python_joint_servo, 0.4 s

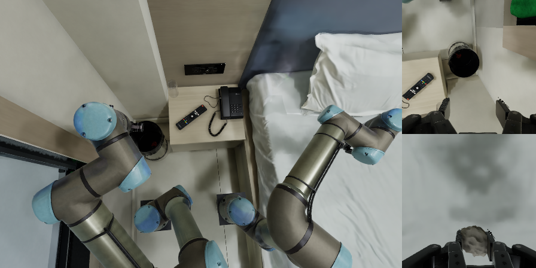R joints -135 -92 -93 -81 85 45, 258 -690 671, 0 -10 -99, 100 0 0, 33. L joints -62 -58 -90 -103 88 35, 323 220 890, 30 13 -95, 9 98 16, 65. Camera 74 0 1568, 29 -6 -96, -8 -100 3
right.servo_j([-2.360, -1.606, -1.631, -1.410, 1.489, 0.791])
right.gripper.move(0.033)
left.servo_j([-1.088, -1.021, -1.563, -1.804, 1.536, 0.607])
left.gripper.move(0.065)

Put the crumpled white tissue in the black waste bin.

right.servo_j([-2.348, -1.592, -1.587, -1.465, 1.488, 0.803])
right.gripper.move(0.000)
left.gripper.move(0.066)
